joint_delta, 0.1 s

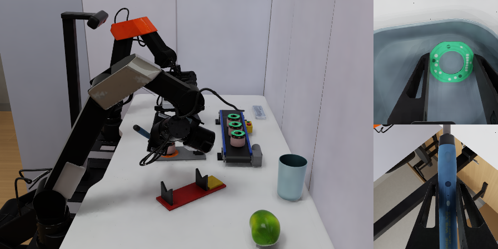R joints 11 116 -87 84 55 -5, 222 -145 120, -43 75 -51, -18 -62 -76, 15. L joints -27 102 -57 30 -16 62, 249 159 15, 1 -33 -94, -100 -3 0, 39. Camera 354 -1099 573, -3 92 -40, 100 4 0

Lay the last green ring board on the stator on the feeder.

R500500500500500500485 L500496474536511502494
